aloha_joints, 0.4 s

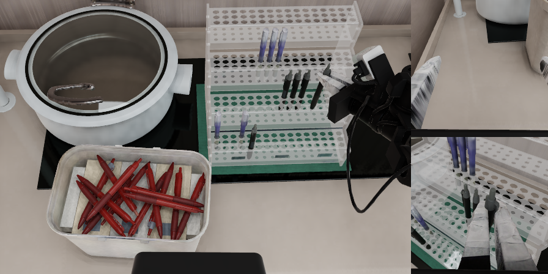R joints 3 105 -70 -25 30 -9, 504 -223 232, 80 55 -25, 57 -82 1, 9. L joints 2 1 -1 -1 -1 2, 130 333 154, 99 3 -10, 2 -100 -6, 101. Camera -1 -4 854, 52 -1 -86, 0 -100 2
[0.035, 0.018, -0.014, -0.013, -0.020, 0.040, 1.00, 0.048, 1.829, -1.229, -0.441, 0.527, -0.162, 0.09]

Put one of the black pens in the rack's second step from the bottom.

[0.035, 0.018, -0.014, -0.013, -0.020, 0.040, 1.00, 0.052, 1.867, -1.167, -0.530, 0.521, -0.162, 0.00]
